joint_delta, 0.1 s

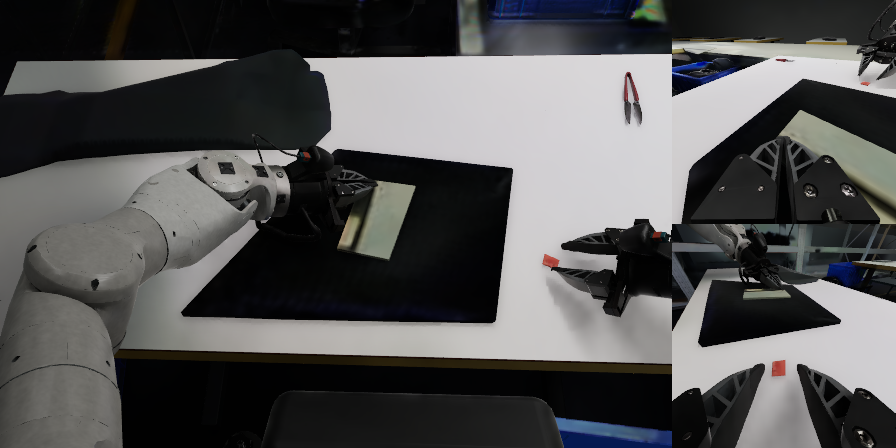R joints -16 -32 -37 -67 74 -31 38, 447 -239 17, 37 78 -50, 91 -43 0, 41. L joints 23 -67 25 -39 -80 -19 -38, 576 45 14, 35 -81 -47, -92 -40 -1, 0. Camera 5 8 868, 51 8 -86, 5 -100 -7

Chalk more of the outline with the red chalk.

R498499500498499499495501 L502500502499501503500500
